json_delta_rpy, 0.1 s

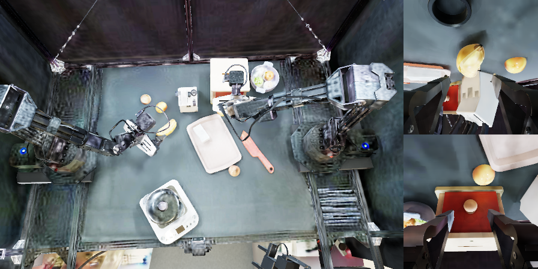R 165 -142 99, 57 0 -82, 3 100 2, 47. L 77 136 63, 52 -55 -65, 74 67 3, 50. Camera -284 -14 951, 36 -1 -93, -5 -100 0

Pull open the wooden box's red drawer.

{"right": {"position": {"x": 0.0, "y": 0.5, "z": 0.0}, "grip": 0.75}, "left": {"position": {"x": 0.4, "y": -0.1, "z": 0.0}, "grip": 0.82}}
